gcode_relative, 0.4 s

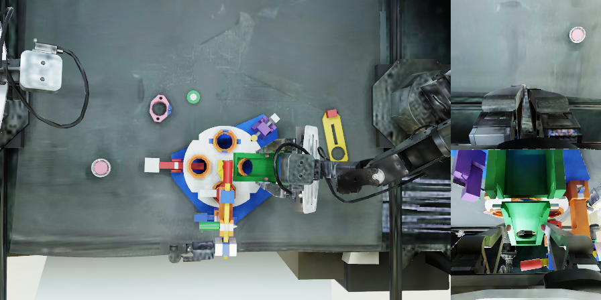R -133 -109 120, 3 78 -63, -100 3 0, 54. L -8 289 241, 0 -8 -100, -100 -1 0, 0. Camera -122 0 852, 3 -6 -100, 0 -100 6

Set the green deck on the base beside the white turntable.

T1 G91 G1 X-1.0 Y-0.4 Z-8.7 A0.0 B0.0 C0.0 S13.6
